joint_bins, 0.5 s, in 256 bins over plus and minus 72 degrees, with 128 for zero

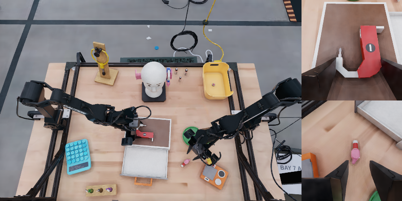R joints 23 78 25 1 -11 -13, -150 -193 48, -41 48 -78, 76 65 0, 34. L joints -4 99 46 3 0 -1, -35 51 59, -5 -64 -77, -100 7 1, 64. Camera -308 -17 1031, 40 2 -91, 1 -100 -1

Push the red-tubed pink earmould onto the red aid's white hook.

129 128 127 129 129 128 110 128 128 128 128 128 128 76
